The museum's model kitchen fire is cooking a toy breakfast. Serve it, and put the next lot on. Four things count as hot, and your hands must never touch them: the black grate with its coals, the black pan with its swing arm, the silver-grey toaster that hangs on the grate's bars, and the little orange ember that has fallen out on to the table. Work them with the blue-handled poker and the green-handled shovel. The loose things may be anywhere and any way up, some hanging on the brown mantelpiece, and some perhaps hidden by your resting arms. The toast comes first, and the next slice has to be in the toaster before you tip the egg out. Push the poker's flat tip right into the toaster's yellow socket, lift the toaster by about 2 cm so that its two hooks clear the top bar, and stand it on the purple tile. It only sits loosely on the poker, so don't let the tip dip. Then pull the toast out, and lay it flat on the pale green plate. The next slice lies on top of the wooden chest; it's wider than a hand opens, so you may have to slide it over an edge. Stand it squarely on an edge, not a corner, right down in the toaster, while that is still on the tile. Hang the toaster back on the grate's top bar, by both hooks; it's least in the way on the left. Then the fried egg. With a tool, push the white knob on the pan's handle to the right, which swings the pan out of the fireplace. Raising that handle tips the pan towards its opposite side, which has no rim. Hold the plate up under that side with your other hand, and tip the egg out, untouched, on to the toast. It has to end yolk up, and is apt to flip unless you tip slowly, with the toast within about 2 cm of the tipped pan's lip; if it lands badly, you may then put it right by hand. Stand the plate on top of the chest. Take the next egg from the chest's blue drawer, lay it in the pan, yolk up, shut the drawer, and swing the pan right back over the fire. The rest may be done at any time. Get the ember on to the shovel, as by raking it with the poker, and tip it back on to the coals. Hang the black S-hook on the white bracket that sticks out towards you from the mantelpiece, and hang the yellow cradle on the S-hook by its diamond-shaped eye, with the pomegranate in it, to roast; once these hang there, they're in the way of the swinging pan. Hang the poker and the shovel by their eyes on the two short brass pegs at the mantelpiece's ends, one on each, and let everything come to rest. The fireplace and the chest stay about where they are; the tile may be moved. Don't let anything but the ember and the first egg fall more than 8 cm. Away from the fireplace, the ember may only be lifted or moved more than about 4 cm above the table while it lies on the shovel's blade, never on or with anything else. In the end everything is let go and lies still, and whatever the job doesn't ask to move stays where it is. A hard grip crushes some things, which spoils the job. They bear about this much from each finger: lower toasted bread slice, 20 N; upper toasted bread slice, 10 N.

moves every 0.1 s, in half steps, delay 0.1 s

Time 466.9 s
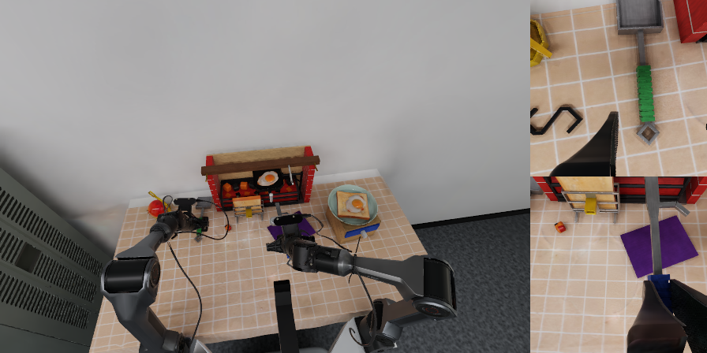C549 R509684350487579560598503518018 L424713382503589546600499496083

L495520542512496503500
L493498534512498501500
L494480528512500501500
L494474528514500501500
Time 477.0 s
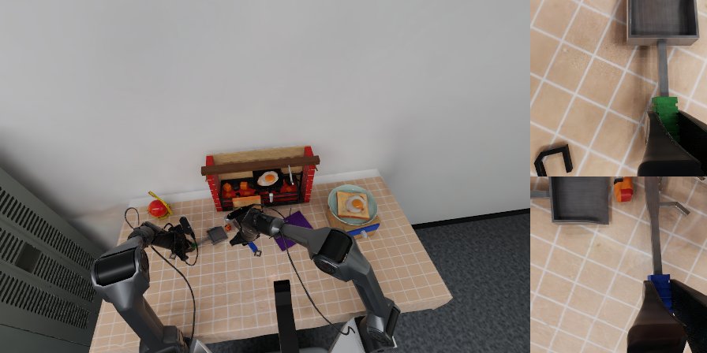C549 R474715365482596523585503553018 L421724363536591521552499415018

R500524494 L487494517508496503490
R498524496 L485492515506496504490
R500518496 L485490515508496505490
R502514498 L485490515508494505490
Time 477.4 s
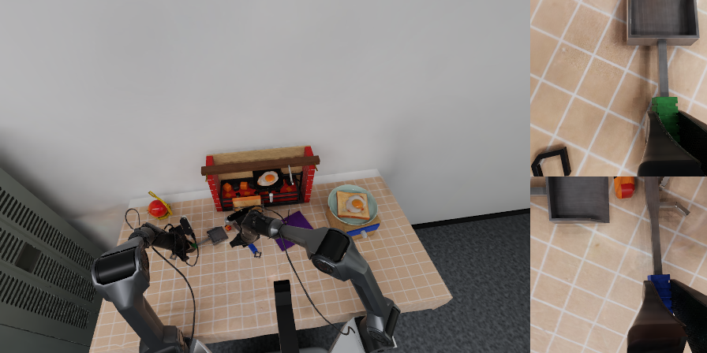C549 R474718365483596523585503553018 L421725364536591521552499415018

R502508498 L485490515508496505490
R502506498 L487488515506496502490
R502506498 L487488515506496502490
R502506498 L487488515506496502490
R502506498 L487488515506496502490
R502506496 L487488515506496502490
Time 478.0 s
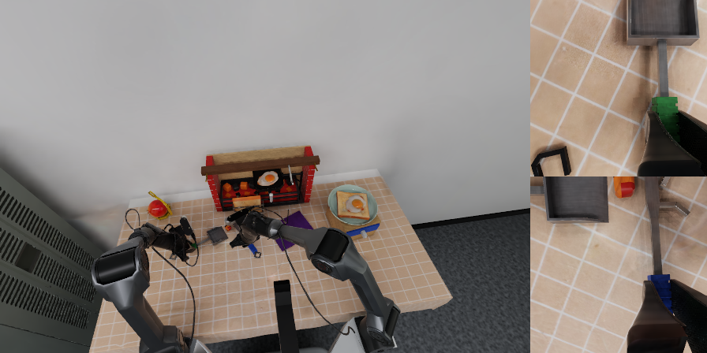C549 R474719365483596523585503553018 L421725364536591522552499415018

R502504496 L487488515506496502490
L487488515508496505490
L487488515508496505490
L487490515506496502490
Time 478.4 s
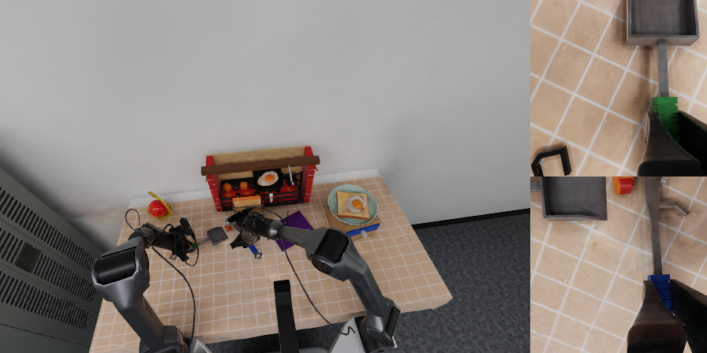C549 R475720365483596523585502553018 L421725364536591522553500415018

L487490515506496502490
L487490515506496502490
R490498493 L487488515506496502490
R481496486 L487488515506496502490
R475496484 L487490515506496502490
R471494484 L487490515506498502490
R473494484 L487488515506498502490
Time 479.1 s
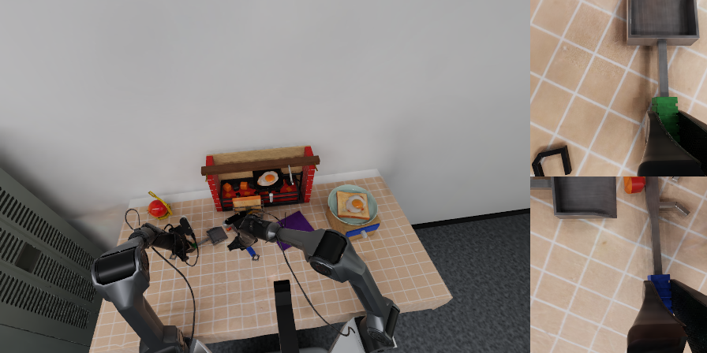C549 R472720363483596523585502553018 L421725364536591522553500415018

R475494484 L489488515506496502490
R475494484 L489488513506496502490
R475494484 L489490513506496502490
R475492484 L489490513506498502490
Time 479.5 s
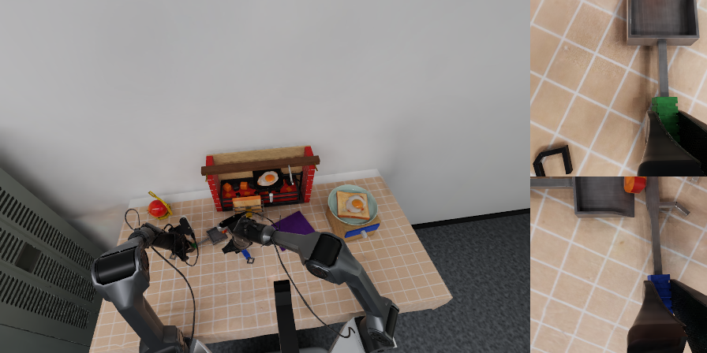C549 R467720360483596523585502553018 L421725364536591522553500415018

R475492484 L489490513506498502490
R481492486 L489490513506496502490
R489490491 L489490513506496502490
R506474502 L489490513506496502490
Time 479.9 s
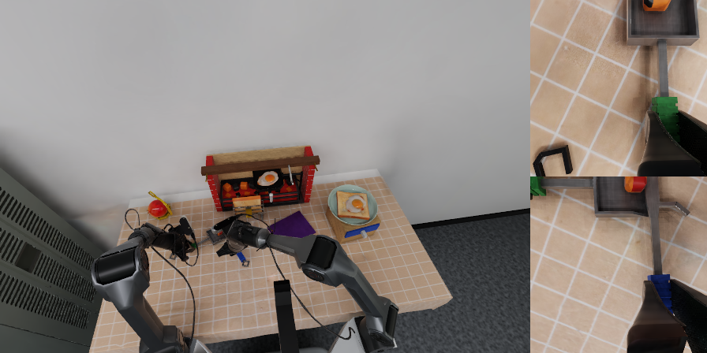C549 R463719357483596523585502553018 L421725364536591522553500415018

R519458514 L489490513506496502490
R527446518 L489490513506496502490
R527434520 L489490511506498502490
R519446517 L491490509
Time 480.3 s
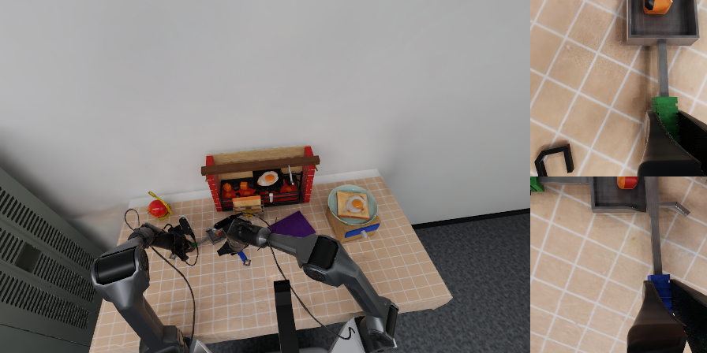C549 R465716358485596523585501553018 L420725364536591523554500416018

R509462511 L495492508
R504478504 L497492508
R502482500 L497492508
R502482502 L497492508
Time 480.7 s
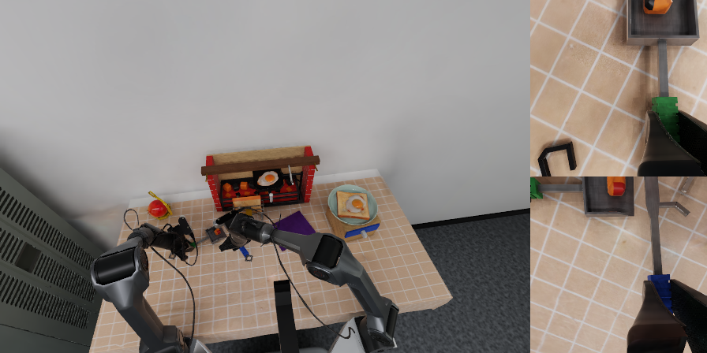C549 R467712359484596524585500553018 L420725364535591523554501416018

R502482502 L497492508
R502482502 L498492506
R502482502 L498494506
R502482502 L498496504
R502482502 L498496502
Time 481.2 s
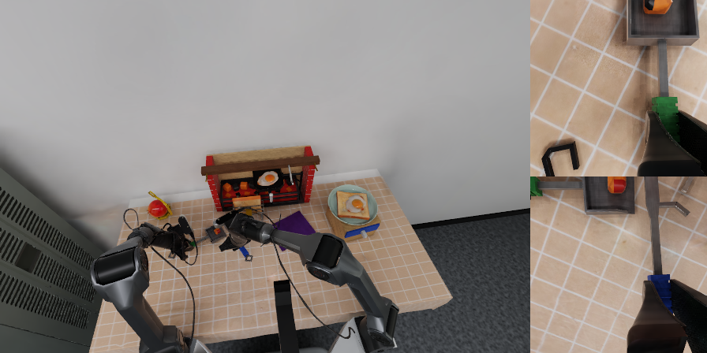C549 R467712359484596524585501553018 L419725365535591524554501416018

R500484502 L500496502
R500488502 L500496502
R500494500 L498496502
L500496502
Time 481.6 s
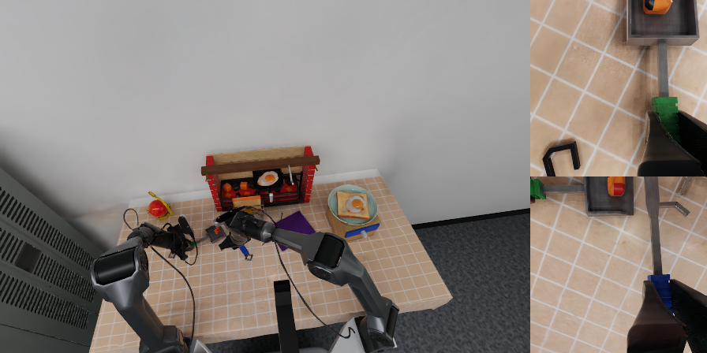C549 R467710359484596523585502553018 L419725365535591524554502416018

L500496502
L500496502
L500496502
L500496502
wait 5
R520496496507482490490
R541492491512464479490
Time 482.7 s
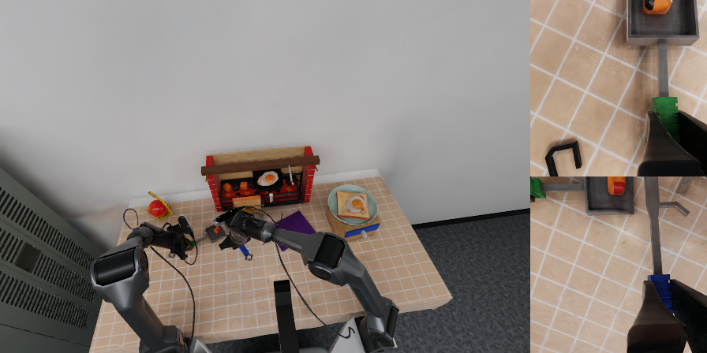C549 R467710359483596523584501554018 L419724365535590525554502416018

R565488489519444465490
R581488490521434458490
R591486491524428452490 L494482496503500490490
R595482491524426450490 L489466489506500478490
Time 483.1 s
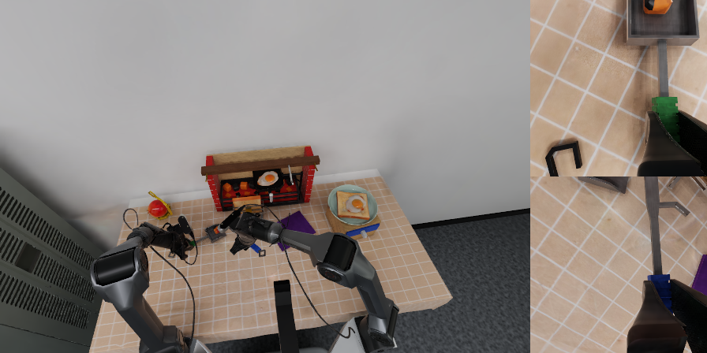C549 R478707358491596528565485574018 L419724365535590525554502416018

R601478496524426450490 L493442483509496467490
R604476502524428448490 L502426476509494457490
R612470511524430446490 L540422477507476462490
R617466517524430444490 L574426478502460470490
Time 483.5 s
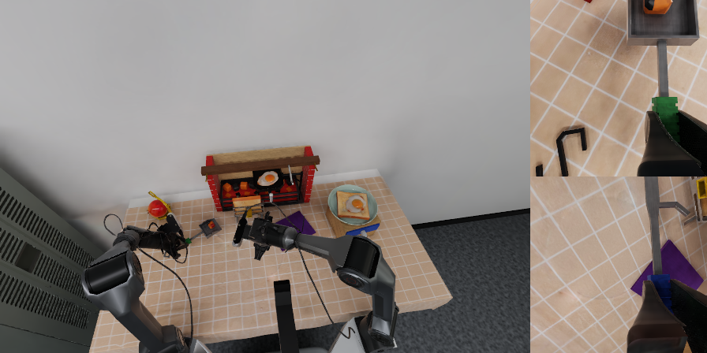C549 R494702357502593538525463590018 L417715364546583532558499419018

R624458530527432440490 L600442480495446482490
R627454538529434440490 L608460484491440489490
R631450550531438438490 L597474489488440495490
R628448558533438438490 L583480492490442499490
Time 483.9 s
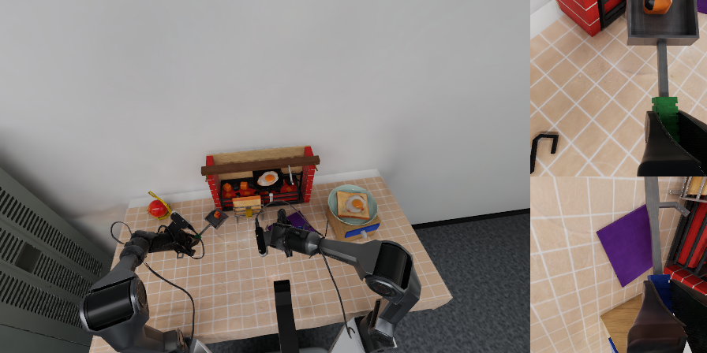C549 R514694361512584552477451584018 L432704362542579545577495436018

R613448563531438436490 L565484493490450501490
R597448566531438436490 L553490494492458503490
R575454566527438436490 L540492495494464504490
R559462565523436436490 L536492499496468504490
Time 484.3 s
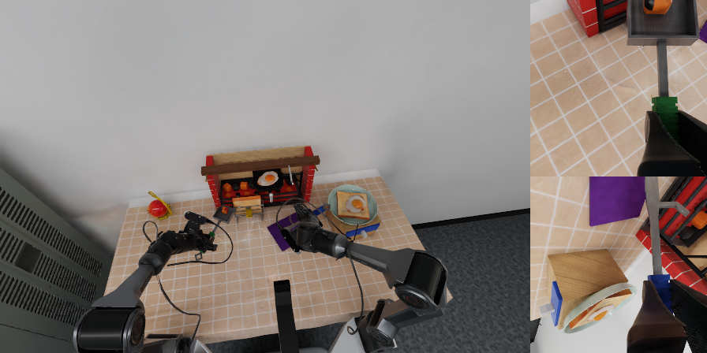C549 R534685371517569570437453562018 L444701360530582549591492458018

R541472565519436433490 L534488501498470504490
R529478564515436433490 L534482507502470504490
R515490569511438435490 L537478509504468504490
R506498575509442438490 L541474511504468504490
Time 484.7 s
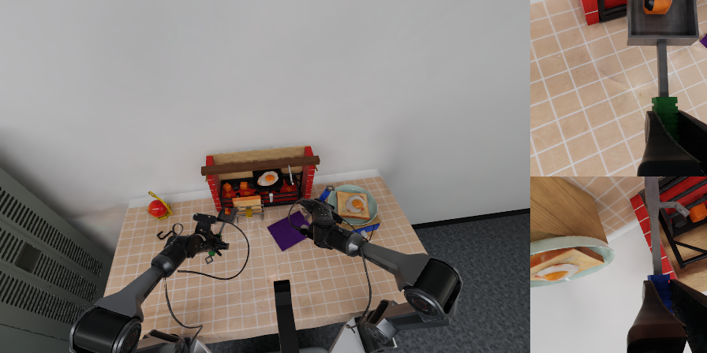C549 R542679382513557581409475532018 L451700359520585549596493474018

R496512576506458454490 L552472508502464504490
R488526575502472468490 L558476504498460504490
R483528567501484484490 L568478505496448506490
R487526559501492490490 L576474506493442508490
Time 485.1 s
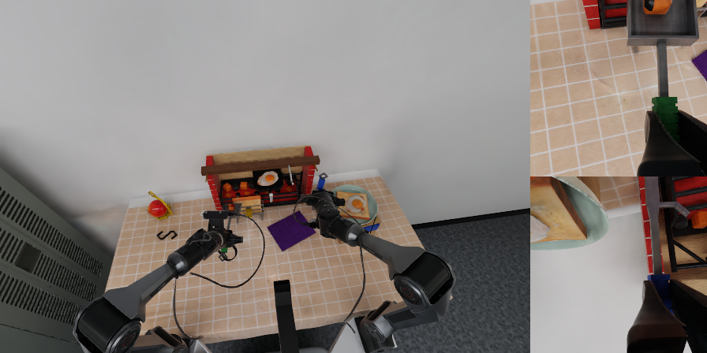C549 R543680393507552585401496511018 L460695359509585552600494494018

R489520537500496496490 L566474527495442508490
R492516521 L553474546495448510490
R493512510 L517486567497466510490
R493510508 L488496579499482510490
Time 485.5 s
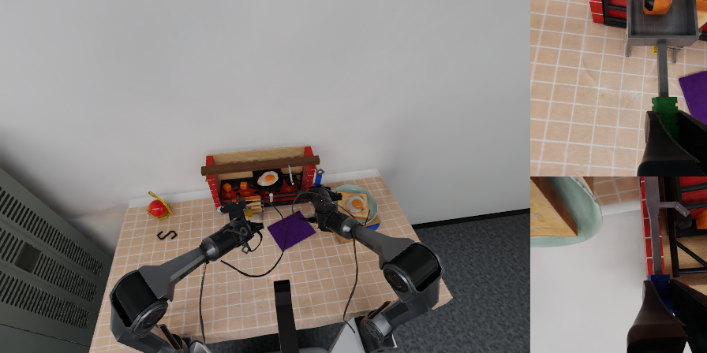C549 R542681399506551586400497509018 L473690363492587549597495524018

R494510506 L471502584501494508490
R496512506 L463504585499498508490
R496512506 L468504578500500506490
R496512506 L472504572
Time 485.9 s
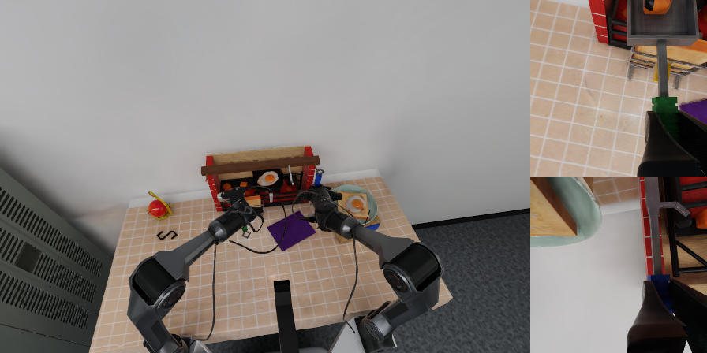C549 R542681399506551586400497509018 L470689376488587548596497530018

R494512506 L482506547
R494512506 L490506525
R494512506 L495506512
R494512506 L495506510
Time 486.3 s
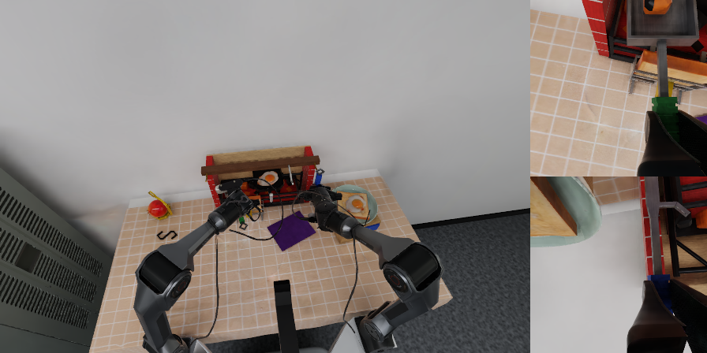C549 R542681399506551586400497509018 L468690382487587548596498530018

R494512506 L495506510
R494512506 L495504508
R494512506 L495502508
R494512506 L495500508
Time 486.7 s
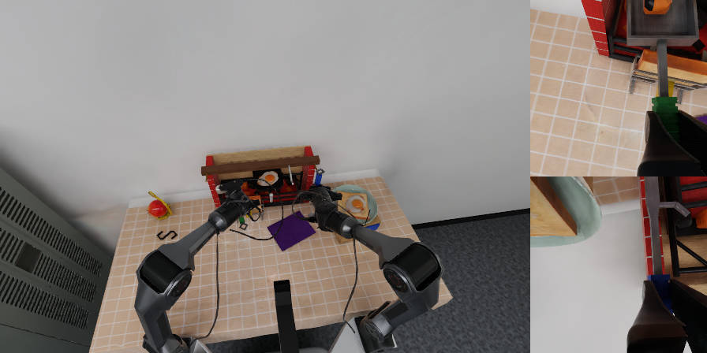C549 R542681399506551586400497509018 L468690382487587547596498529018

R496510504 L495500508
R496506502 L495502508
R498504502 L495502508
R498504502 L495502508
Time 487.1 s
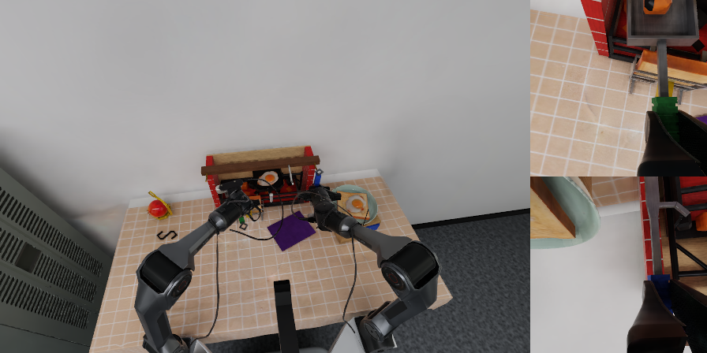C549 R542682399506551586400498509018 L468690382487587548596498529018

R498504502 L495502508
R498504500 L495502508
R498504500 L495502508
L496500506
R498504500 L498498506
R498504500 L498498504
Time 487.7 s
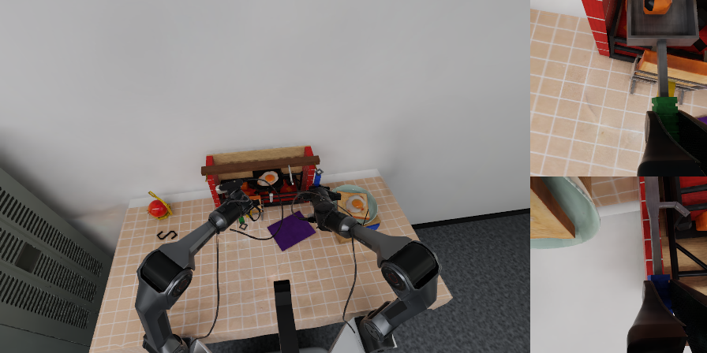C549 R542682399506551586400498508018 L468691383487587547596499529018

R498504500 L498498504
L498498504
L498498504
L498498504
L498498504
L500498504
hold
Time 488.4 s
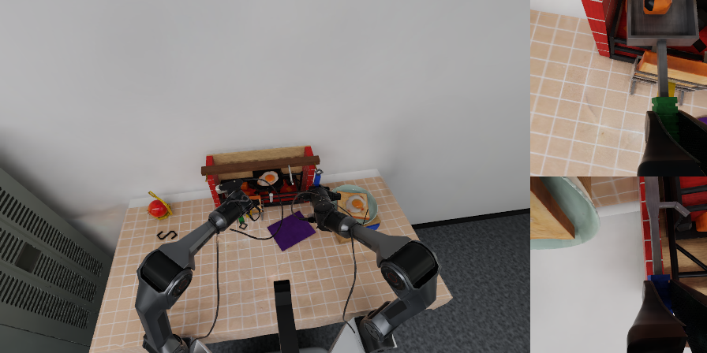C549 R542682399506551586400498508018 L468691383487587547596499529018

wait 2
L498498504
L495496508
L497490508499500488490
L500484506498500474490
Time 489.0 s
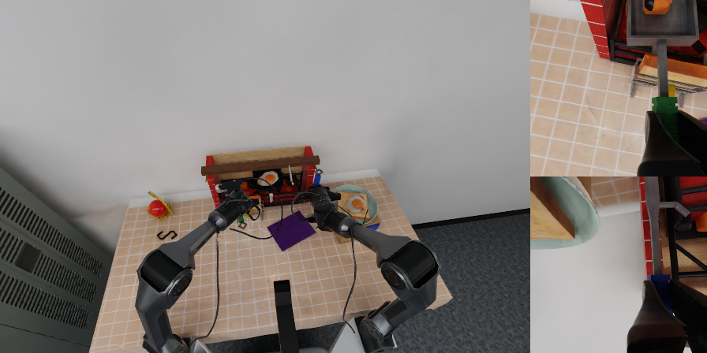C549 R542682399506551586400498508018 L467690384487587548596499529018

L504480502495500460490
L510472499494498451490
L512468497492498447490
L512470495490496447490
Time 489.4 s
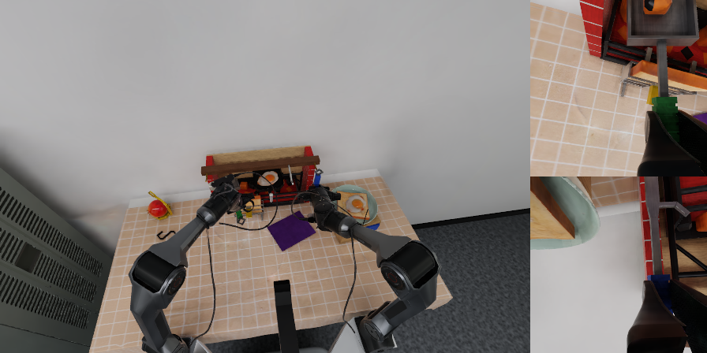C549 R542682399506551586400498508018 L466688386503589546593482531018

L514468497492494445490
L516464497492494445490
L516462499494492445490
L514462499494492445490
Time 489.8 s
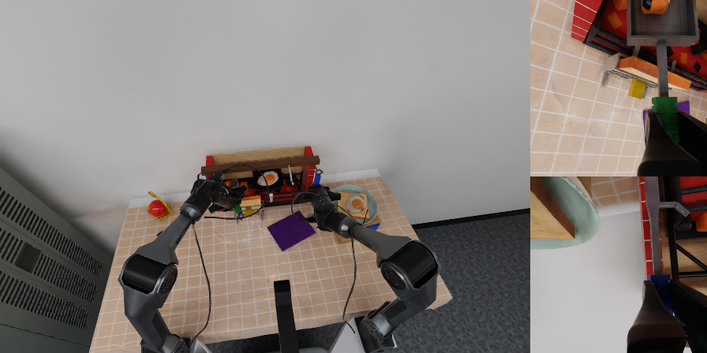C549 R542682399506551586400498508018 L467685386525588541584459536018

L512460501494490447490
L512460503492488447490
L512458505492486447490
L510460503492486447490
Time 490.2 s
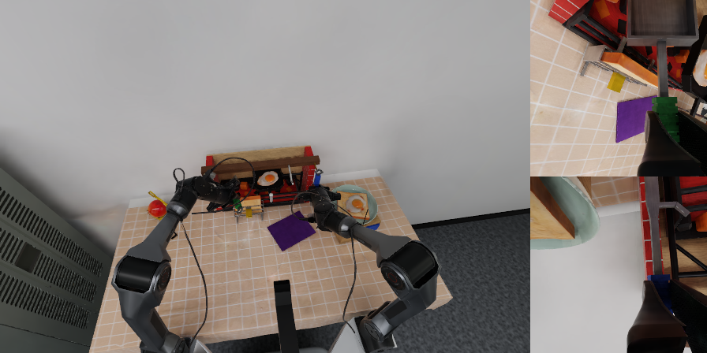C549 R542682399506551586400498508018 L467680388544580541567440543018

L508464501490486447490
L508464499488484447490
L508462501488484447490
L508462501488482447490
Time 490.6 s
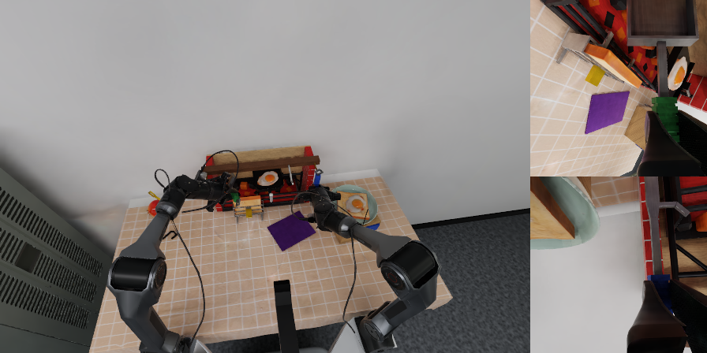C549 R542682399506551586400498508018 L466676390559568544545428552018

L506464502490482449490
L506464502490482449490
L504466504492482453490
L504466504491482457490
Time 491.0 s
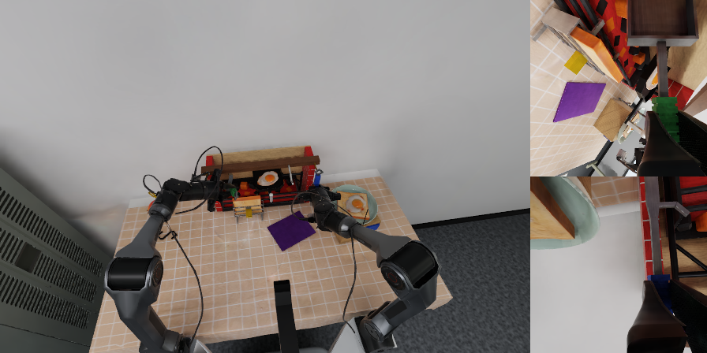C549 R542682399506551586400498508018 L465673392568556548520423561018

L506472500494488469490
L506476498498494480490
L506480496501498488490
L506482494501498490490
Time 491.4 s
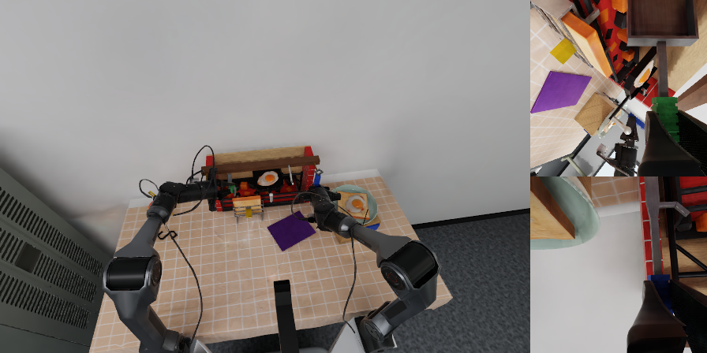C549 R542682399506551586400498508018 L465671393571549551507423564018

L509484493501500492490
L509484493501500492490
L508482495501500492490
L508482495501500492490
L508482495501500492490
L509482493501500492490
L509482493501500492490
L506484494501500492490
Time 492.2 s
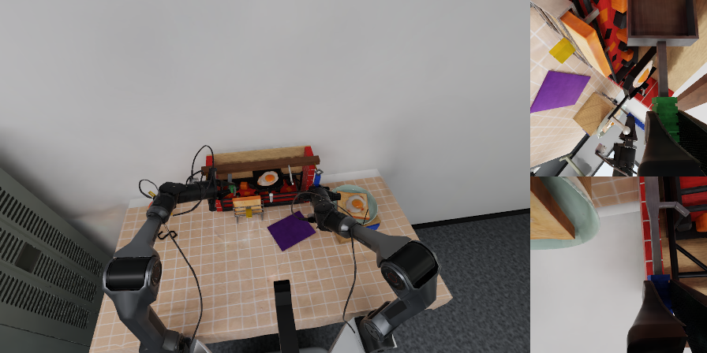C549 R542682399506551586400498508018 L465671393571548551506423564018

L506488494501500492490
L506488494500500494490
L506490494
L506490494
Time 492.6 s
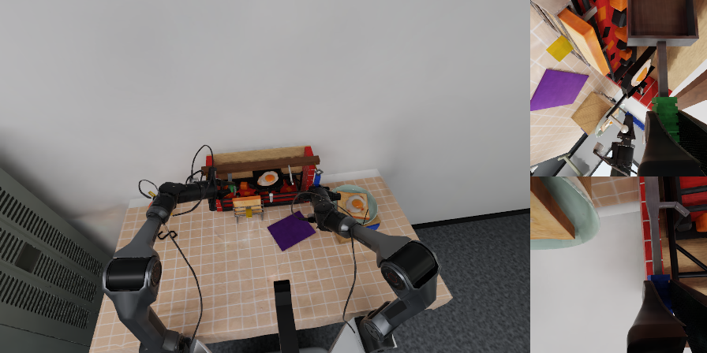C549 R542682399506551586400498508018 L465670393572547551505423564018

L506490494
L506490494
L504490494
L504490494
L504494496
L504496496
